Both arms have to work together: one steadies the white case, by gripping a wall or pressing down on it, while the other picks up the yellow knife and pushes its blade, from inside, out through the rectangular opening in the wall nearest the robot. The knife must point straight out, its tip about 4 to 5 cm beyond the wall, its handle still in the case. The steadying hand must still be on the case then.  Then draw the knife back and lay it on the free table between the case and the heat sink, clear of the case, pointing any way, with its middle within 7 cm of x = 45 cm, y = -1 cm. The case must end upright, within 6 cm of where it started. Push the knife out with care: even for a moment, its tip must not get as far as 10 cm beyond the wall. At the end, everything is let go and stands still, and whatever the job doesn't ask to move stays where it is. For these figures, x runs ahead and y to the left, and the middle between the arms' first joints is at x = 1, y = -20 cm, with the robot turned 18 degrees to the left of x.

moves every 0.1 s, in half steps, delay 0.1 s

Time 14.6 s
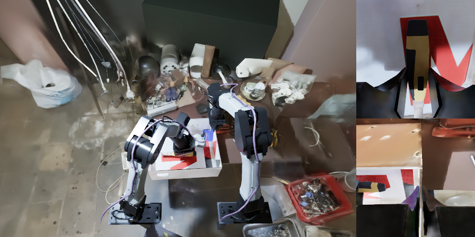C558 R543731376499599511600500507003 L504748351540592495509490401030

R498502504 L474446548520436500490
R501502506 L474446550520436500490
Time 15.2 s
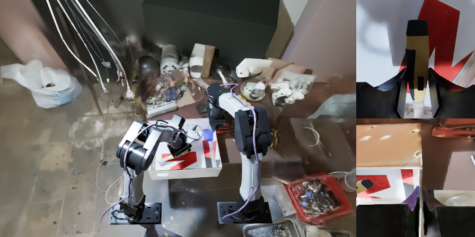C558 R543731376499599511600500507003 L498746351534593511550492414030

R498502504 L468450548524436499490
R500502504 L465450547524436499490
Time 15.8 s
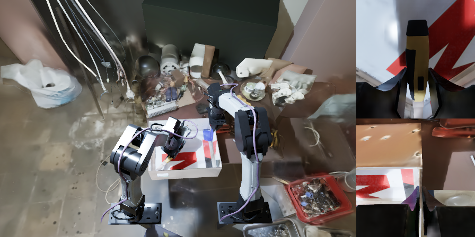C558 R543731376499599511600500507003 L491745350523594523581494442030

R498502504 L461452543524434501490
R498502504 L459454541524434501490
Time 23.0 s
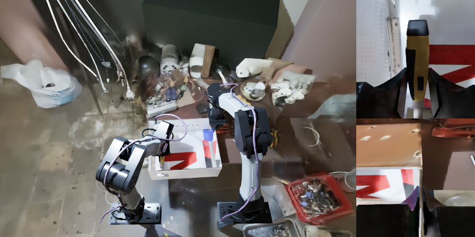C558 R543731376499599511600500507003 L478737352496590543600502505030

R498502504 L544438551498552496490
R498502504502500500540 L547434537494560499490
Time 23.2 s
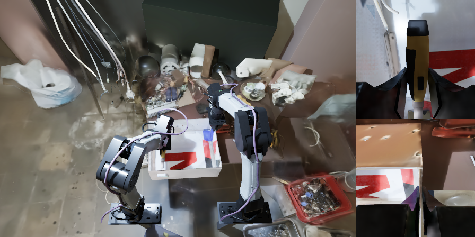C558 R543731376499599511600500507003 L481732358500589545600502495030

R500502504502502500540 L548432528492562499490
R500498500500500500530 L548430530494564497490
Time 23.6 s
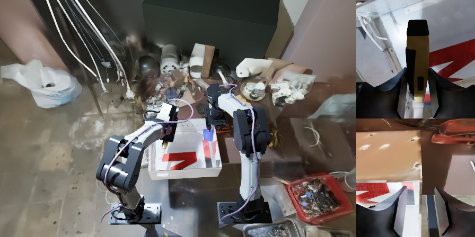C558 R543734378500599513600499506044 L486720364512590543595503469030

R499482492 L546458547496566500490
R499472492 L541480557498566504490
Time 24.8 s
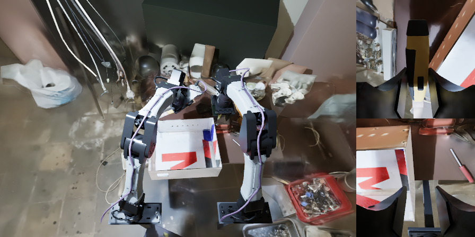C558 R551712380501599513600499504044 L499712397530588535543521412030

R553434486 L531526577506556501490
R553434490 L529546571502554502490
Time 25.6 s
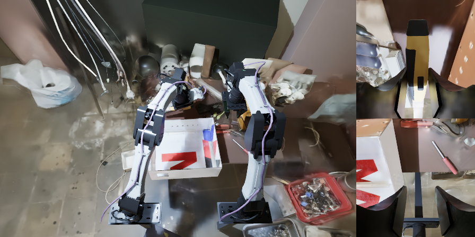C558 R561705380502599512600497506044 L502728408535591520517515403030

R499478488501498506500 L516592496478506485490
R499478488501498506500 L513584494480506486490
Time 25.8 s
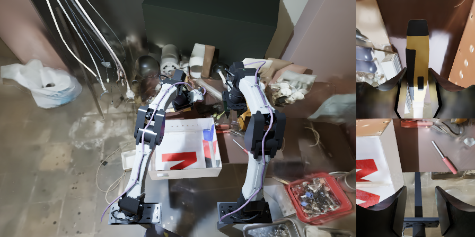C558 R561704380502599512600497506044 L503733408537591518517512402030

R497480490 L510592487478506489490
R495482493 L510592485480504486490
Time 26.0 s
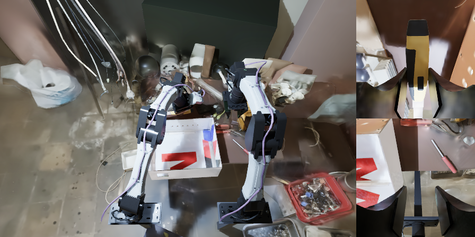C558 R561703380501599512600498506044 L502740407537592513517507402030

R496490497 L513582490484504486490
R496496498 L513576490488504487490
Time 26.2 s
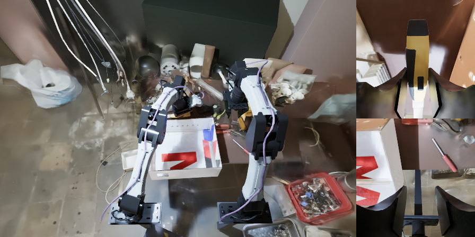C558 R561702379500599513600499507044 L502745406537593509517503402030

L513570494492504487490
L516556496496504486490
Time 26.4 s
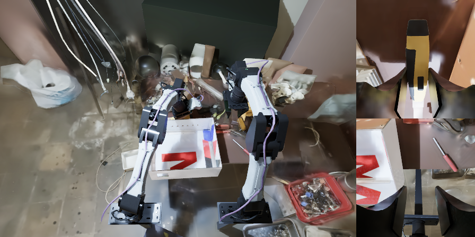C558 R560702379499599512600500507044 L502748405537593507517501401030

L514554496496504486490
L511550493495504489490
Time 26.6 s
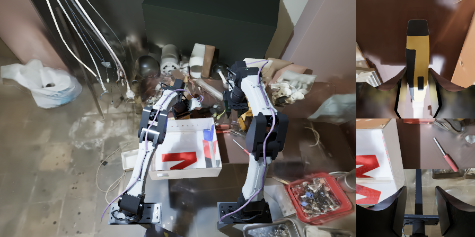C558 R560702379499599512600500507044 L502750405537593507517501401030

L514542496497504488490
L512540497495504489515
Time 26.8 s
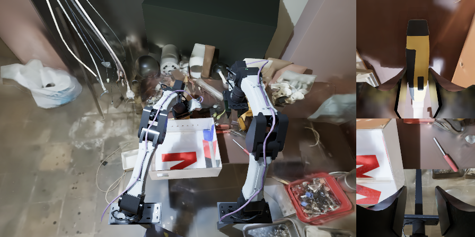C558 R560701379499599513600500507044 L502750405537592508517502401030

L511540495495504489515
L511538495495504489513
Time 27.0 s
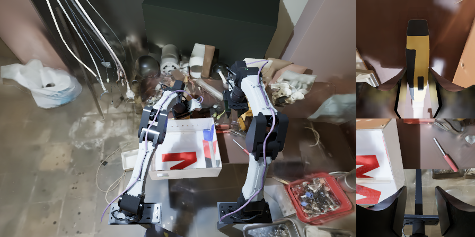C558 R560701379499599513600500507044 L503750405538592508517502401044

L511538495495504489500
L509534493495504491500
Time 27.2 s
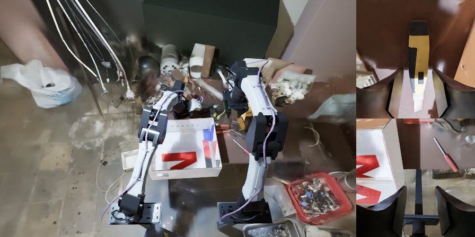C558 R560701379499599513600500507044 L503752405540592507516501401044

L505526493495502495500
L502508498
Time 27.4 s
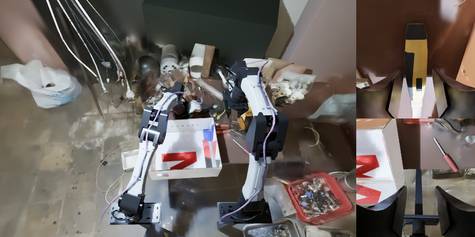C558 R560701379499599513600500507044 L504754404541591506516499401044

L502488500
L502474498
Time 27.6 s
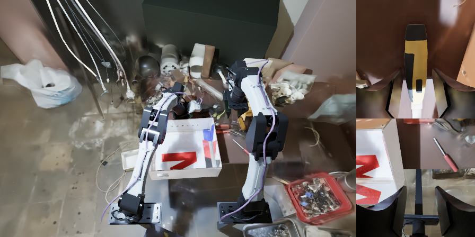C558 R560701379499599513600500507044 L504754404542590505516499401044

L500444500
L500416504504500502500
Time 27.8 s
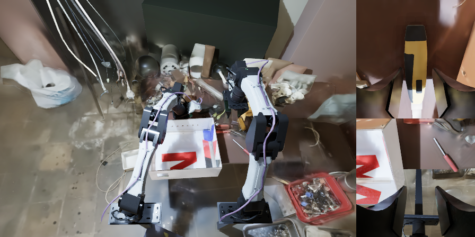C558 R560701379499599513600500507044 L504754404542590505516498401044

L500396504506500501500
L498382502510500503500
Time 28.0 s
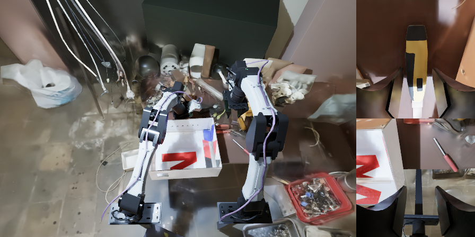C558 R560701379499599513600500507044 L504753404542591504515498401044

L501366508514500502500
L502360514518500502500
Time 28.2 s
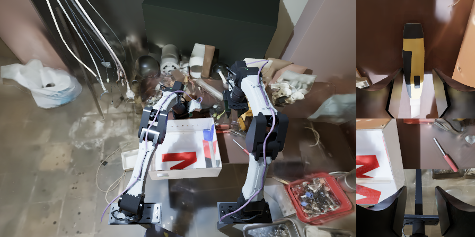C558 R560701379499599513600500507044 L504749404542590505515499401044

L499374508517500504500
L498396502513500505500
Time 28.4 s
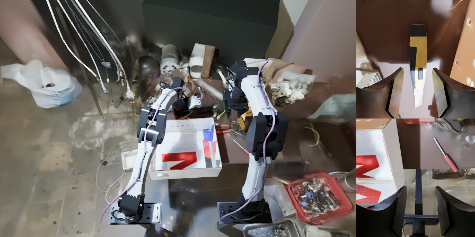C558 R560701379499599513600500507044 L505742406544590509515503401044

L496412497509500507500
L493420495509500507500
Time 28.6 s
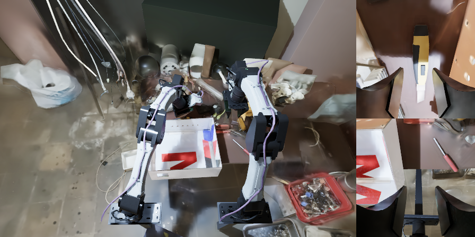C558 R560701379499599513600500507044 L505740406544589510515503401044

L494418497509498507500
L494412501511498507500
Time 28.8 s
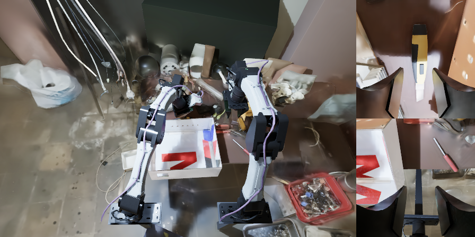C558 R560701379499599513600500507044 L504739406544589510515503401044

L494412501511498507500
L494412501511498507500
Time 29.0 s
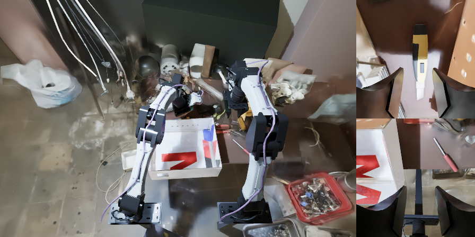C558 R560701379499599513600500507044 L504737406544589510515504401044

L492418501511498507500
L492420503513498506500
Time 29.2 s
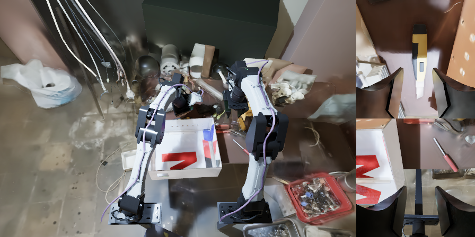C558 R560701379499599513600500507044 L504737406544589510515503401044

L493422505513498506500
L494426503511498507500
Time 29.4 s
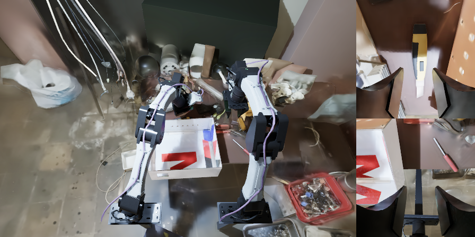C558 R560701379499599513600500507044 L504735406544589511515504401044

L494434501511498507500
L492436501509498507500
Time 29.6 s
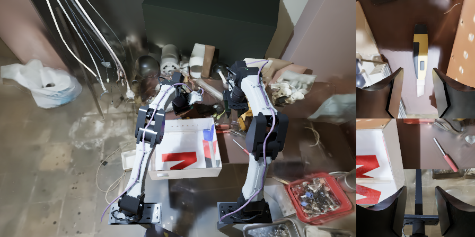C558 R560701379499599513600500507044 L504735406543589511515505401044

L494440501509498507500
L498454500507498505500
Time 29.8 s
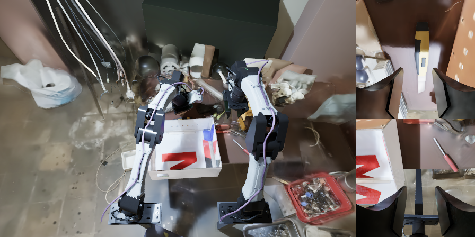C558 R560701379499599513600500507044 L503730406542590513516507402044

L502474500
L504494498
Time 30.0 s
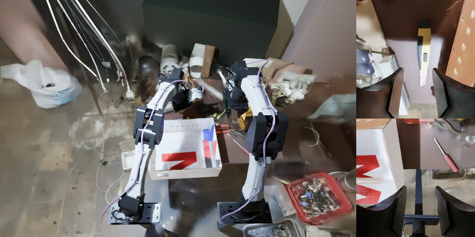C558 R560701379499599513600500507044 L503727407541590516516510402044

L502504498
L500504502
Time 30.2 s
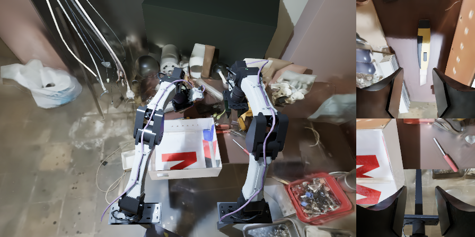C558 R560701379499599513600500507044 L503727406540590515515510402044

L500504502
L500504502
L500504504
L500504504
L500504504
L500502504
L500504504
L500504502
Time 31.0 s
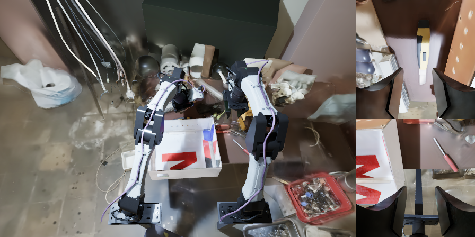C558 R560701379499599513600500507044 L503726406540590515516510402044

L500506502
L500506500
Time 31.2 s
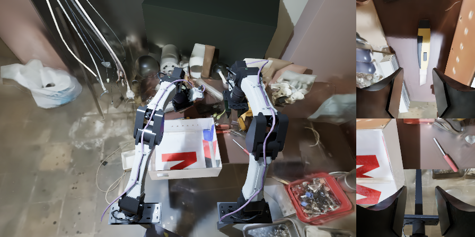C558 R560701379499599513600500507044 L503726406540590516516510402044

L502506500
L502506500
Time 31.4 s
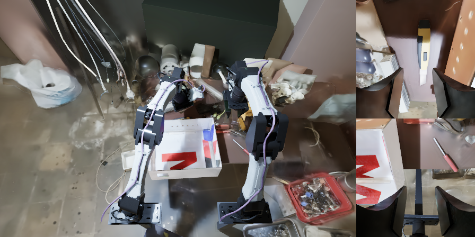C558 R560701379499599513600500507044 L503726406540590516516510402044

L500506500
L500506498
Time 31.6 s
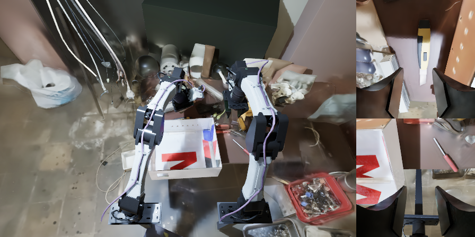C558 R560701379499599513600500507044 L503726406540590516516510402044

L500506498
L500506498
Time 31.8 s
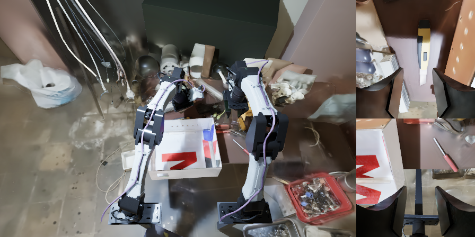C558 R560701379499599513600500507044 L503726406540590516516510402044

L500506498
L502506498
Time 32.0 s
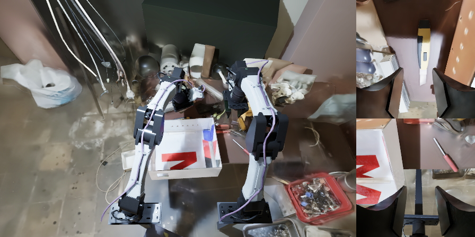C558 R560701379499599513600500507044 L503726406540590516516510402044

L502506498
L500506498
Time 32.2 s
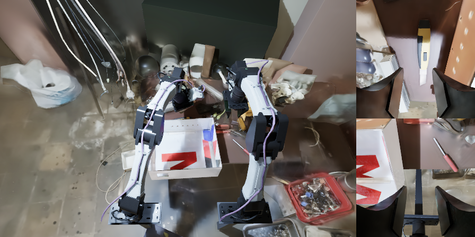C558 R560701379499599513600500507044 L503726406540590516516510402044

done
